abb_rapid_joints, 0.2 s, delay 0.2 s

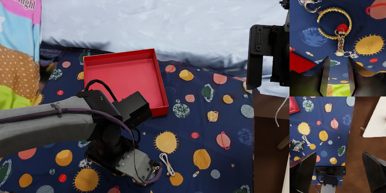R joints -12 84 110 -87 -5 -11, 274 -279 306, 49 0 -87, 0 -100 1, 87. L joints -47 91 58 -56 1 67, 195 65 49, 0 -3 -100, -92 40 -1, 33. Camera -47 -71 708, 55 7 -83, 12 -99 0
T_ROB_R: MoveAbsJ [-12.0,84.4,110.0,-86.5,-5.4,-10.9], vmax, fine, tool0;
T_ROB_R: g_MoveTo 87.0;
T_ROB_L: MoveAbsJ [-47.2,91.2,57.9,-55.6,1.0,66.7], vmax, fine, tool0;
T_ROB_L: g_MoveTo 32.8;

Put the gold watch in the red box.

T_ROB_L: MoveAbsJ [-47.5,92.0,57.0,-55.6,0.3,68.8], vmax, fine, tool0;
T_ROB_L: g_MoveTo 32.2;
